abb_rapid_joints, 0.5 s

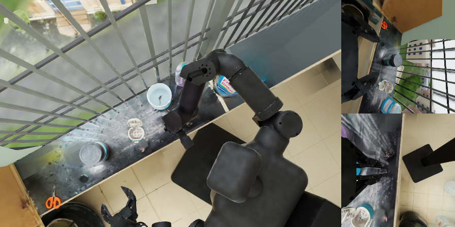R joints 80 -163 -42 -115 -9 26 40, 305 -56 31, 1 0 -100, 40 91 0, 20. L joints 20 9 30 -153 -15 68 -56, 375 349 230, 79 -19 -59, -26 -97 -4, 103. Camera 286 9 1407, 5 -8 -100, -85 -53 0
T_ROB_R: MoveAbsJ [80.2,-163.3,-41.9,-114.8,-8.8,25.9,40.1], vmax, fine, tool0;
T_ROB_R: g_MoveTo 19.5;
T_ROB_L: MoveAbsJ [19.6,8.7,29.8,-152.8,-15.5,68.1,-56.3], vmax, fine, tool0;
T_ROB_L: g_MoveTo 103.0;

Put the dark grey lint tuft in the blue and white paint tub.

T_ROB_R: MoveAbsJ [84.2,-162.1,-43.0,-112.5,-5.2,25.6,41.5], vmax, fine, tool0;
T_ROB_R: g_MoveTo 17.2;
